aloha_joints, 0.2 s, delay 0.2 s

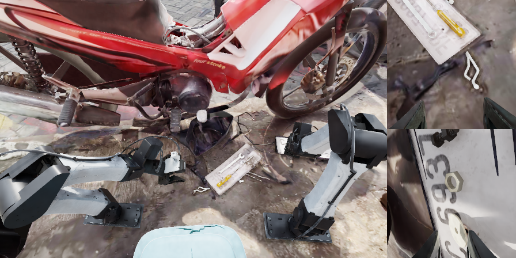R joints -10 117 38 25 14 97, 372 -433 45, 52 -33 -79, -76 25 -60, 25. L joints -38 79 19 8 33 34, 160 86 142, 7 -75 -66, -100 -10 1, 49. Camera -80 -6 834, 55 7 -83, 7 -100 -4
[-0.670, 1.377, 0.330, 0.141, 0.582, 0.597, 0.50, -0.169, 2.049, 0.663, 0.435, 0.245, 1.695, 0.26]

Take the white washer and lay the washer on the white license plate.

[-0.670, 1.377, 0.330, 0.141, 0.582, 0.597, 0.51, -0.164, 2.024, 0.648, 0.416, 0.242, 1.700, 0.27]
